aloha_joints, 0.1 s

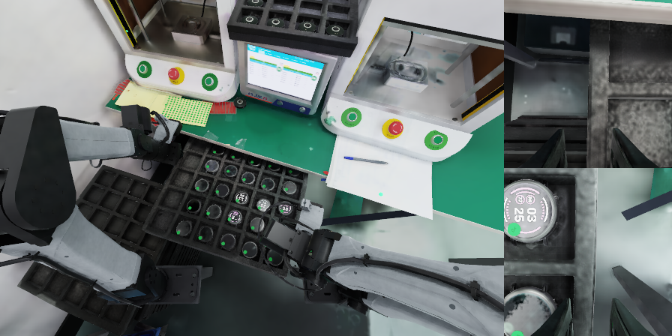R joints 62 73 15 -26 21 77, 122 -131 -27, 35 -10 -93, -28 -96 -1, 27. L joints 8 109 50 -7 11 21, 380 254 -20, 42 -13 -90, -26 -97 2, 31. Camera 52 2 569, 42 0 -91, 0 -100 0
[0.142, 1.895, 0.869, -0.126, 0.192, 0.361, 0.32, 1.076, 1.282, 0.264, -0.461, 0.366, 1.349, 0.28]

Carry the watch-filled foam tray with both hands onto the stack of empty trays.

[0.138, 1.909, 0.871, -0.135, 0.211, 0.368, 0.32, 1.086, 1.288, 0.262, -0.470, 0.400, 1.366, 0.27]
